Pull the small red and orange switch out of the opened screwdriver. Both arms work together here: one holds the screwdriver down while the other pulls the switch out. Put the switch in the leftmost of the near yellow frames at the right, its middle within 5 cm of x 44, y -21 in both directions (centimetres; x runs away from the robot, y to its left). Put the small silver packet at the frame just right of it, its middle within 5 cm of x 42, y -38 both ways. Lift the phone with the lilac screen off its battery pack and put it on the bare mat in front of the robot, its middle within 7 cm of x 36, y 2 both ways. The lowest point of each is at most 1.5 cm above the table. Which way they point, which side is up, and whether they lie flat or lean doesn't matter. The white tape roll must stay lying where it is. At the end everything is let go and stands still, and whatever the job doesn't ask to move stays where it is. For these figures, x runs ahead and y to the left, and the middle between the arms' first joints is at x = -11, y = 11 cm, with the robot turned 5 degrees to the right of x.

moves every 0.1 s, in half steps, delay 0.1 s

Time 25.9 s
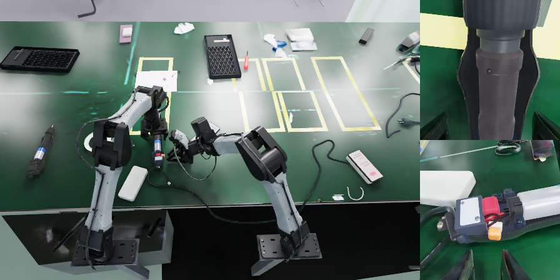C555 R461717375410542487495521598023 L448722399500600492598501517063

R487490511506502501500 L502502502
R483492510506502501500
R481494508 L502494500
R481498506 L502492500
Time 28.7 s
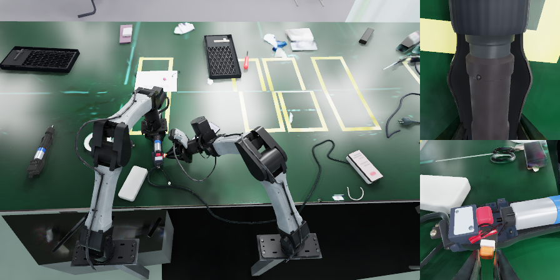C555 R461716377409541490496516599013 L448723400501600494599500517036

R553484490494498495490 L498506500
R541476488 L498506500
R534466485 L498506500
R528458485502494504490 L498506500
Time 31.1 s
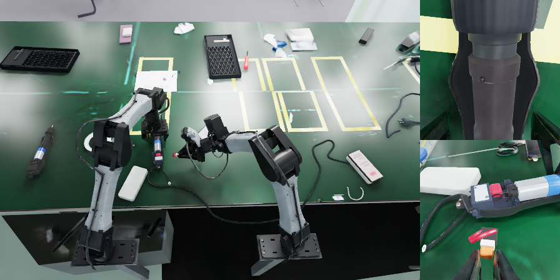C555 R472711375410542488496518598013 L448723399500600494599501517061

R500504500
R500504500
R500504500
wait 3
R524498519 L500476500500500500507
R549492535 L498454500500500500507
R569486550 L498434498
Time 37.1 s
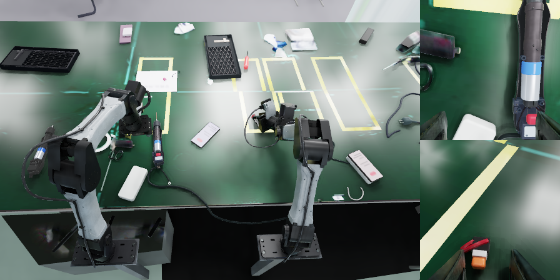C555 R559722437452548573584500555035 L436697387496598518599501516068

R523390458500500500505
R518376460502500500507
R513384457500498500505
R504432458494498501500
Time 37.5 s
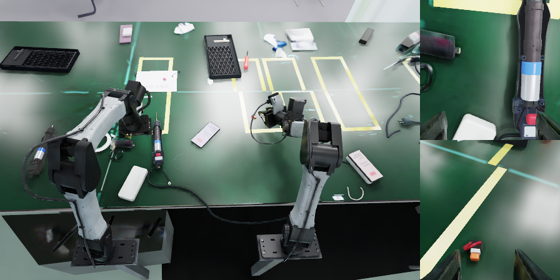C555 R563707434453545575584498554042 L436697387496598518599501516068

R500474466490498501500
R497502472488500501500
R494506477490500501500
R496500479494500501500
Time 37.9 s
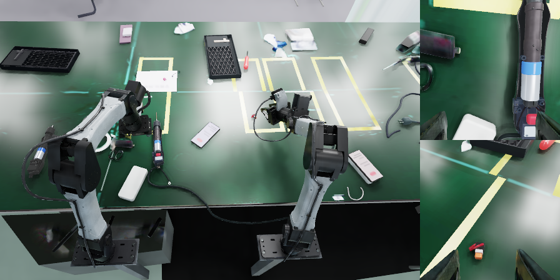C555 R564701432452546575584499555044 L436697387497598518599501516068

R496496481
R497492486
R499486492
R498484498
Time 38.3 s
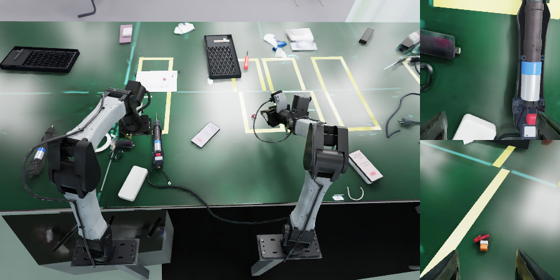C555 R564702430452548573584501555044 L436697387497598518599501516068

R498492500
hold
R500504500
R500504500
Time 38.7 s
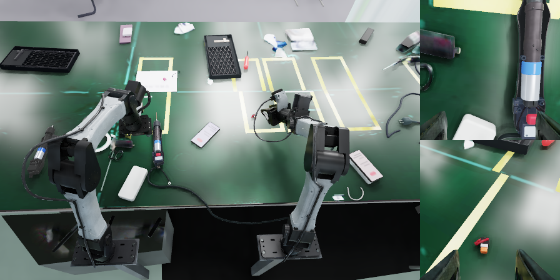C555 R564700430452548574584500555044 L436697387497598518599501516068

R500504500
hold
hold
hold
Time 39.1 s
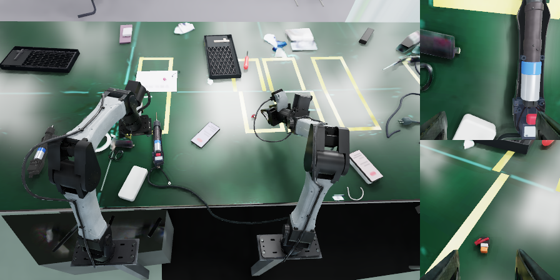C555 R564700430452548574584500555044 L436697387497598518599500516068

hold
hold
hold
hold
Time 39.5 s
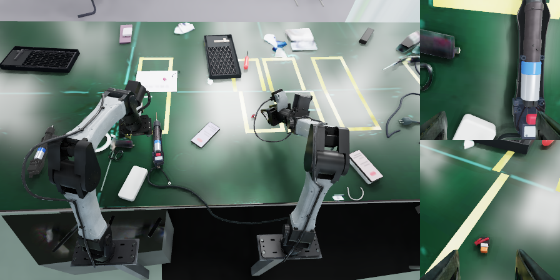C555 R564700430452548574584500555044 L436697387497598518599500516068

hold
hold
hold
hold
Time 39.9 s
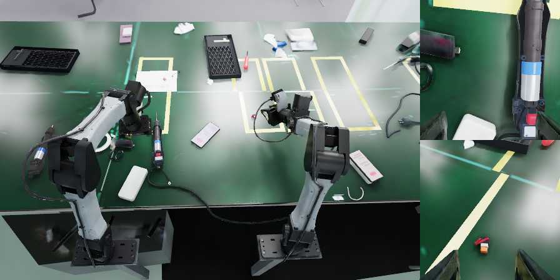C555 R564700430452548574584500555044 L436697387497598518599500516068

done
